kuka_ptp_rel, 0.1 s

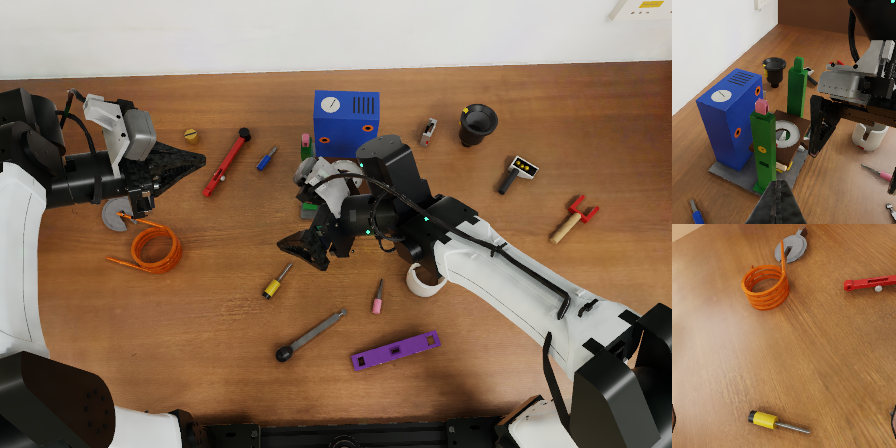R joints 31 95 64 -9 -38 -9, 319 75 183, 17 84 -52, 89 -36 -29, 99. L joints 17 98 90 -74 70 79, 359 198 298, 34 -89 -32, -93 -36 3, 2. Camera 70 30 787, 37 -2 -93, -3 -100 1

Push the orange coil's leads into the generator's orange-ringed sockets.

R: PTP_REL {A1 2.13, A2 0.59, A3 0.25, A4 1.47, A5 1.50, A6 2.53}
R: GRIP(99.6)
L: PTP_REL {A1 -0.03, A2 0.15, A3 0.22, A4 -0.10, A5 -0.04, A6 -0.08}
L: GRIP(2.6)
